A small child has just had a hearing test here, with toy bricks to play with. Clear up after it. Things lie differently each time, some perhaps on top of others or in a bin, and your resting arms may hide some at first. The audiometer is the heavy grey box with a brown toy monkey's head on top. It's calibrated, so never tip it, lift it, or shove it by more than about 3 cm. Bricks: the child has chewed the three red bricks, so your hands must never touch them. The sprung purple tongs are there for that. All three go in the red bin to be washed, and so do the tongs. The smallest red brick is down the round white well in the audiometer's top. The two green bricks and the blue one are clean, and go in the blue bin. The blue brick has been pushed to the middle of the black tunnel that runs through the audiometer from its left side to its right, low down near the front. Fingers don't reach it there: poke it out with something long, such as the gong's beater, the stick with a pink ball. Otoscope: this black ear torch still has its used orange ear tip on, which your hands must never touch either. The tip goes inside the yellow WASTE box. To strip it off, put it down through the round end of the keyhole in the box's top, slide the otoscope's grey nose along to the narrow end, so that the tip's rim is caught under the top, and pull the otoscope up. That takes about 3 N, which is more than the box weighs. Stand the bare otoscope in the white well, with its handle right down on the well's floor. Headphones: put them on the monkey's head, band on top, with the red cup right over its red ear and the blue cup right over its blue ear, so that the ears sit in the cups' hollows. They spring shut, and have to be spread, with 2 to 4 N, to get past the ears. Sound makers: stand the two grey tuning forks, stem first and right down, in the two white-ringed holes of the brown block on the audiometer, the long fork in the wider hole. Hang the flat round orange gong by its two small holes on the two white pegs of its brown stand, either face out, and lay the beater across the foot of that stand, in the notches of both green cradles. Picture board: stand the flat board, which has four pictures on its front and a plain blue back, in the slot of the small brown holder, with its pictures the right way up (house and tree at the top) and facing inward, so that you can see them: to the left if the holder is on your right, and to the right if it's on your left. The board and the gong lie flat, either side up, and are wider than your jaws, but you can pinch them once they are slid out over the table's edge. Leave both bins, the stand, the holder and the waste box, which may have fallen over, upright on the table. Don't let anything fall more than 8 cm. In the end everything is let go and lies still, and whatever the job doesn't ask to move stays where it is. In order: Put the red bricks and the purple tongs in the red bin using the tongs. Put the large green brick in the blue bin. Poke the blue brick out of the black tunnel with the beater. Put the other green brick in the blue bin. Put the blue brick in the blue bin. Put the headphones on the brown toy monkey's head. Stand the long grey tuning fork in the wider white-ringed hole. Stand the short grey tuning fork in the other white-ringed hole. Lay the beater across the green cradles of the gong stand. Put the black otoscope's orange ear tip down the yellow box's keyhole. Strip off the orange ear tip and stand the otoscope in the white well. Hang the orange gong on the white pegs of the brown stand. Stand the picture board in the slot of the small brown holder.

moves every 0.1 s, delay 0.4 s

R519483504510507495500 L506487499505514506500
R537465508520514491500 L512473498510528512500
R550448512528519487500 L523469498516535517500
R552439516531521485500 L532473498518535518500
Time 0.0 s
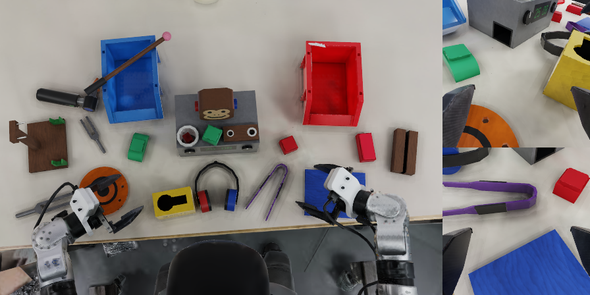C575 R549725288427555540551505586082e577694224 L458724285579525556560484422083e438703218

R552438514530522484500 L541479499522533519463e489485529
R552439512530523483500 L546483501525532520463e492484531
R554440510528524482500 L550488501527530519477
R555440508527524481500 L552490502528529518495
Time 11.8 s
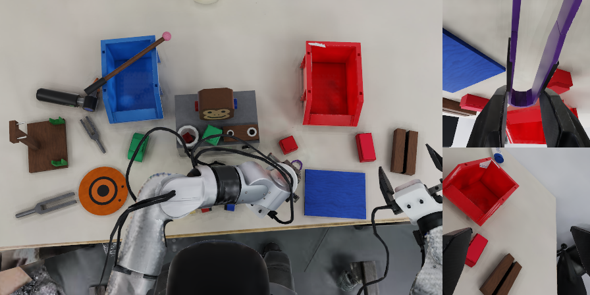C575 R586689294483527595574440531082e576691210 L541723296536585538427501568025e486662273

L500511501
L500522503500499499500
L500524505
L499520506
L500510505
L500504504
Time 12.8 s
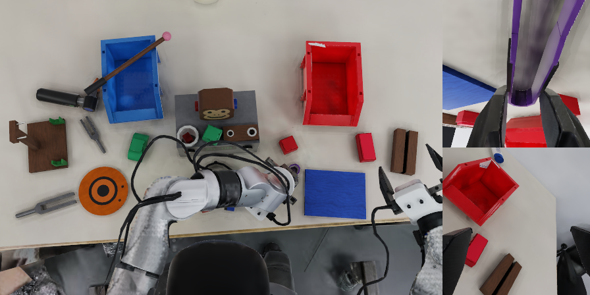C575 R586689294483527595574440531082e576691210 L541732296537585537427503568025e487668273

hold
hold
hold
hold
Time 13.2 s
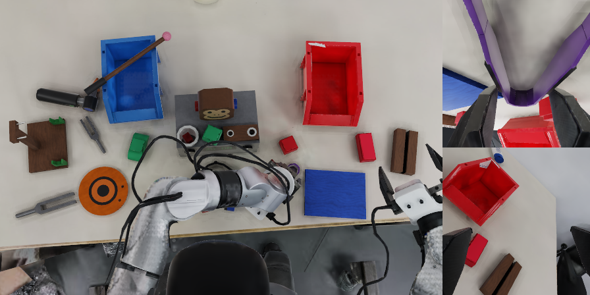C575 R586689294483527595574440531082e576691210 L541732296537585538427502568042e487668273

L497488497
L494476494
L493469488
L495469483
L498480486
L501491490
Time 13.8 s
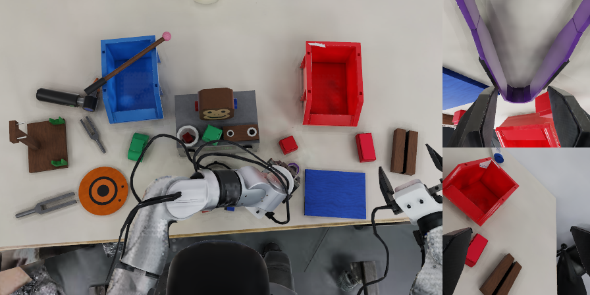C575 R586689294483527595574440531082e576691210 L540730297536585540426499568042e486666273

L502498495
L501498497
L501498498
L501499498
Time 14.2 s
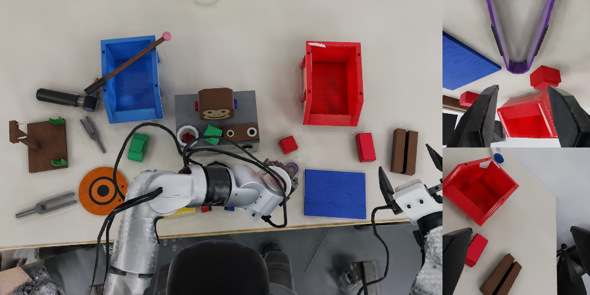C575 R586689294483527595574440531082e576691210 L537721295536585539426499568042e482659274

hold
hold
hold
hold
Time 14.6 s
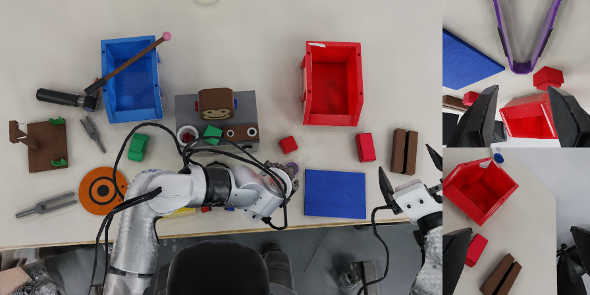C575 R586689294483527595574440531082e576691210 L538720294536585539427500568042e481659274

hold
R500512512506514501500 L489497503497487491500
R500524524512529502500 L478494505493475483500
R495534530511537505500 L473492503490468478500
R493535530506539507500 L476490499490468477500
R492534527500538512477 L475488499490467477500
R491533524495538515477 L474487500490467477500
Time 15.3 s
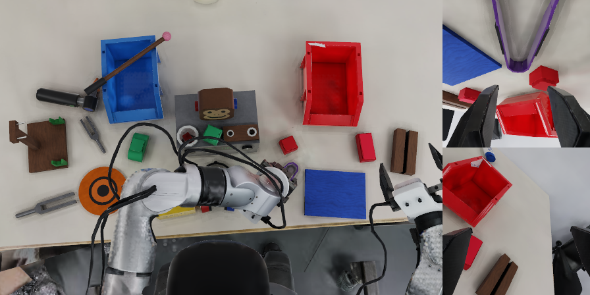C575 R587690296493522597577439519082e574693211 L535720295537584540421506560042e478660275

R490532518490535519487 L474485500489467477500
R488531515486533521500 L474485501489467477500
R487530510482531524500 L472484501488468476500e470521486
R484527508481529525500 L470484502488468476500e470521483
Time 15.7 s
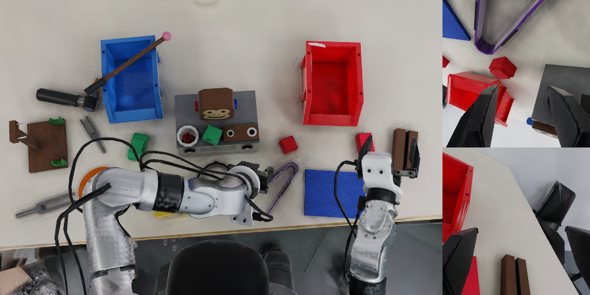C575 R586700307538515591583451474067e564706224 L523718297539579547408534520042e461666275

R482524501480528526500 L469482503488469475500
R479523498479527527500 L469480503489469475500
R471519494478524528500 L464481503489469474500
R466516490478521529500 L461481503490470473500
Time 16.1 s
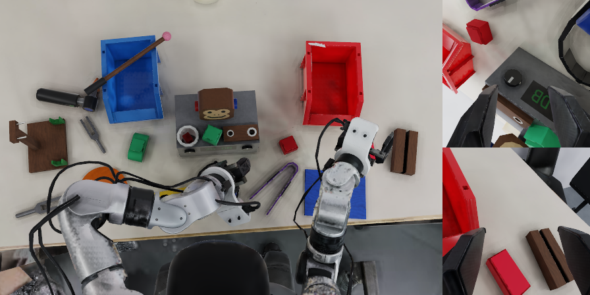C575 R582709314562540567578470446060e548707248 L511715298538576552421556475042e450673270

R459513484477516530500 L454479505492470472500
R454510481477512532500 L450476506495470471500
R449507478476506533500 L444473506499472473500
R447504476477503534500 L441470506503473475500
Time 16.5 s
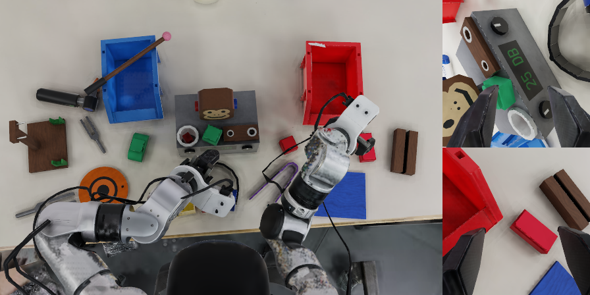C575 R574715313558575532565481426060e533694266 L497711298537574556458567439042e439678261

R447501473478497534500 L439467506507476477500
R446500472479493535500 L436465507510478479500
R449500469482489535500 L432464504514480482500
R450500470486487536500 L430465500515481483500
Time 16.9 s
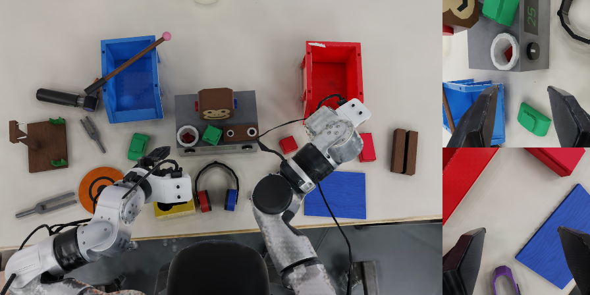C575 R559720305524597499558485420060e528676274 L476708298535570562507564424042e428682243

R469497481492488522500 L428469494516482485500
R485496494498491509500 L428473490517483486500
R497495504503494500500 L429477485517484487500
R503495506504497497500 L430479483517484487500
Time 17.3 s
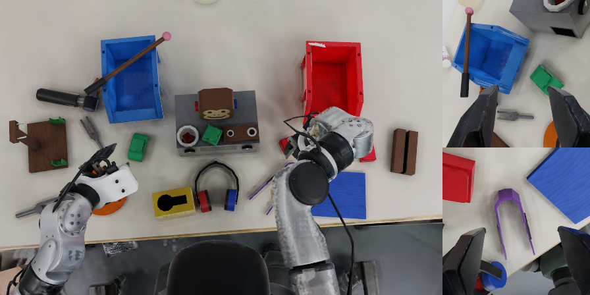C575 R542722294478594474564493423060e534664276 L454700299532556576545562436042e426686224

R505494507504497496500 L456487487510490493500
R505494507503497496500 L481494493504496498500
R505496506503497496500 L499499497
R504497504502499498500 L501501498
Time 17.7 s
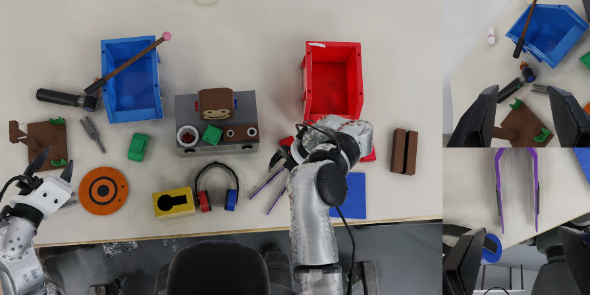C575 R535723289465587466569499428060e539662276 L429691296522533592570561462042e432694214

R502498503 L502502498
L502502499
L502501499
L502501499
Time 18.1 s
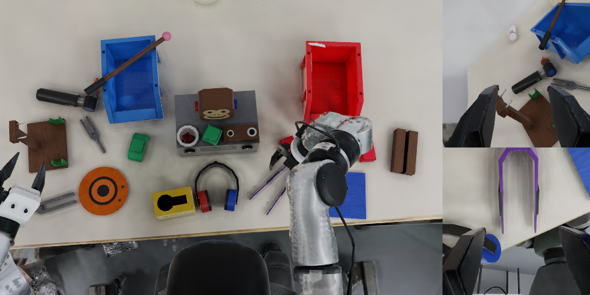C575 R536722290468589467571499429060e539661276 L420689294516526595575560471042e433696214

L502501499
hold
hold
hold
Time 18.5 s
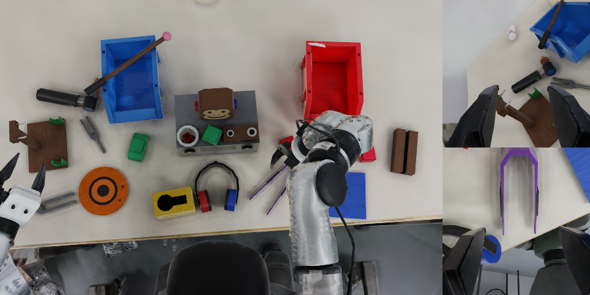C575 R536721290469589468571499430060e539661276 L420689294517526595574560470042e433696213

hold
R495510496500499501500
R491520492499498501500
R494524489498497499500
R499522491
R501519493
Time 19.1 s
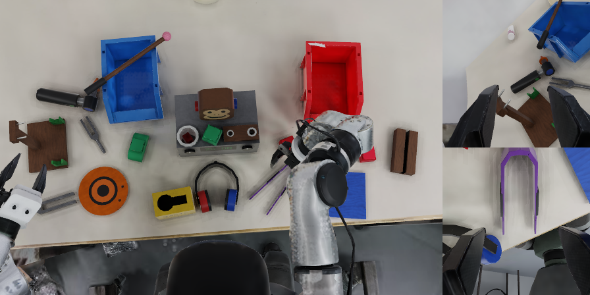C575 R536721291468589468571500429060e539661276 L421689293517527595574560470042e433696213

R501518494
R502511496
R503506497
R504503498499499498478
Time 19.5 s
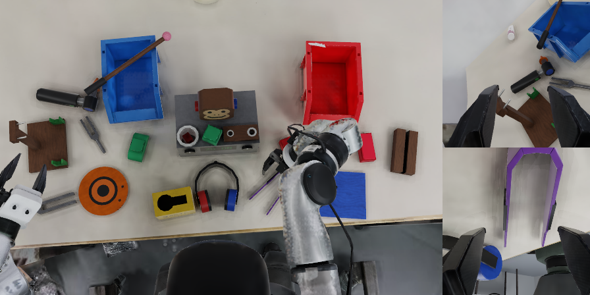C575 R532729288467589467572501431060e536666277 L421689293517527595574560470042e433696213

R504502497499499498478
R504502497499500499488
R504502497
R503502497
